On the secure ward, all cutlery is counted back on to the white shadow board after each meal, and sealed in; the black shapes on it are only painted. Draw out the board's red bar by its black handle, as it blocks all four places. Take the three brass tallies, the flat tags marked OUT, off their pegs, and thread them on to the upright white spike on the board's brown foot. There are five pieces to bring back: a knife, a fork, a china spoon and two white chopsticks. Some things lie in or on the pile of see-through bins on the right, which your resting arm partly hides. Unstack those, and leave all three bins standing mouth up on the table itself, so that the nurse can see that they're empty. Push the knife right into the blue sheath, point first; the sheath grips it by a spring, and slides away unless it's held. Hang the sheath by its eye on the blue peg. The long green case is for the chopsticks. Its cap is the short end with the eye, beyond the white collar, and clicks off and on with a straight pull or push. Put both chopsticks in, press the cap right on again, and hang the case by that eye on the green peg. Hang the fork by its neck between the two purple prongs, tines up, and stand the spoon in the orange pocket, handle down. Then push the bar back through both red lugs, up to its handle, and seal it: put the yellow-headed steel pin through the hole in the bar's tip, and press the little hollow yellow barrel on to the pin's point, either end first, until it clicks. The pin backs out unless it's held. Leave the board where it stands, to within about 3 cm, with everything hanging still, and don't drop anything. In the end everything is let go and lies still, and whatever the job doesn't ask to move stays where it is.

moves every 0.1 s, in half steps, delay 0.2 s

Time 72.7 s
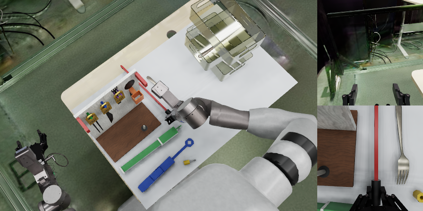C572 R513796340476594525574500568018e604718304 L384772316451528583586502550071e462734196

R498516499
R498516499
R498512499
R497508497
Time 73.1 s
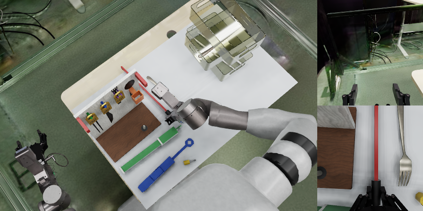C572 R513799340476594525574500568018e604719304 L384772316451528583586502550071e462734196

R496504499
hold
hold
hold
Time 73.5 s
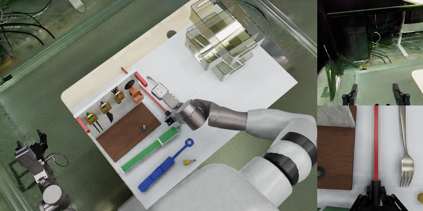C572 R513800339476594525574501568018e603719304 L384772316451528583586502550071e462734196

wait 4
R500500500500500500528
R500500500500500500528
R500500500500500500524
R503500499501500498507
hold
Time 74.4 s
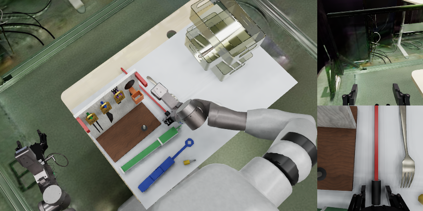C572 R512799340476594525573501568044e603719304 L384772316451528583586502550071e462734196

hold
hold
hold
hold
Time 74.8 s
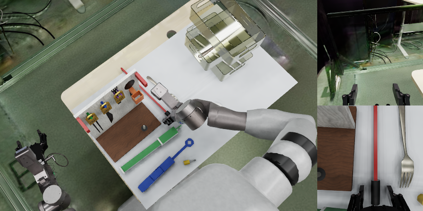C572 R513799340477594526574500568045e603719304 L384772316451528583586502550071e462734196

hold
R501474498
R501448498
R490426503510500512500
R485420501519500524500
R486434493522498527500
R486448491522498527500
